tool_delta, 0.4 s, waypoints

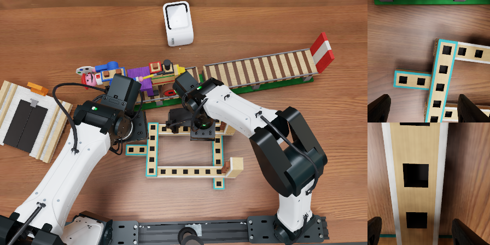R 61 881 268, 1 100 -1, 2 1 100, 57. L -125 768 230, 11 97 21, 98 -14 14, 56. Camera 910, 1 95 31, 100 -1 0

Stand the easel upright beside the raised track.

R500500504499498499501 L500500500500501499501
